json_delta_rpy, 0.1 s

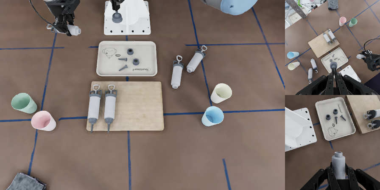R 195 -268 118, 9 12 -99, 94 -34 5, 44. L 366 -26 398, 0 1 -100, -59 -81 -1, 6. Camera 861 11 809, -41 6 -91, 6 100 4

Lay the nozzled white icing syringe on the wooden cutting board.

{"right": {"position": {"x": 16.1, "y": 22.4, "z": 13.2}, "rotation": {"roll": 5.6, "pitch": -3.1, "yaw": -1.1}, "grip": 0.04}, "left": {"grip": 0.00}}
